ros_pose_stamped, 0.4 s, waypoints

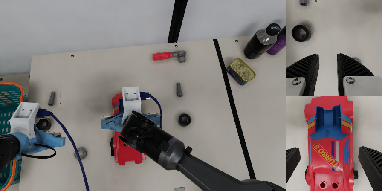R 315 -9 92, 32 12 -94, -2 -99 -13, 95. L 289 235 115, 28 -4 -96, -17 -99 -1, 27. Camera 169 -44 723, 33 -3 -94, -11 -99 -1
right_pose: {position: {x: 0.3153, y: -0.0094, z: 0.0923}, orientation: {x: -0.985, y: 0.022, z: -0.162, w: 0.063}}
right_gripper: {position: 0.0947}
left_pose: {position: {x: 0.2887, y: 0.2354, z: 0.1148}, orientation: {x: 0.986, y: -0.085, z: 0.142, w: 0.006}}
left_gripper: {position: 0.0273}

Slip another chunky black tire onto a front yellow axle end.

right_pose: {position: {x: 0.3086, y: -0.0015, z: 0.0700}, orientation: {x: -0.992, y: 0.010, z: -0.127, w: 0.026}}
right_gripper: {position: 0.0956}
left_gripper: {position: 0.0266}
